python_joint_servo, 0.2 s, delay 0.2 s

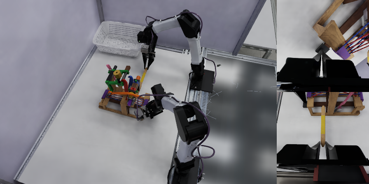R joints -10 110 77 -72 -58 -107, 328 -232 92, 2 86 -51, 100 -3 -1, 15. L joints -55 96 53 -28 -20 -99, 224 29 28, 45 -6 -89, 66 -65 37, 0. Camera 126 621 1074, 16 -55 -82, -96 -28 -1
right.servo_j([-0.174, 1.916, 1.341, -1.261, -1.013, -1.862])
right.gripper.move(0.015)
left.servo_j([-0.956, 1.683, 0.928, -0.491, -0.348, -1.732])
left.gripper.move(0.000)

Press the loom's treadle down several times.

right.gripper.move(0.000)
left.servo_j([-0.952, 1.614, 0.931, -0.485, -0.348, -1.726])
